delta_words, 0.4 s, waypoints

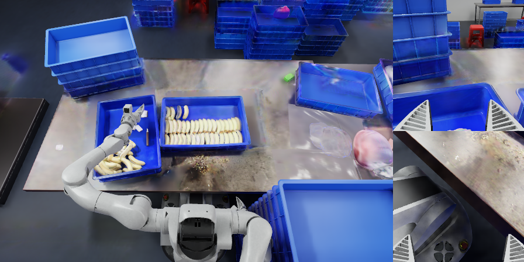R 221 1310 258, -25 79 56, 72 -24 66, 119. L -373 1130 857, 1 41 91, 100 0 -1, 75. Camera 1330, 1 86 51, 100 -2 0

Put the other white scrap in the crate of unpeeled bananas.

done
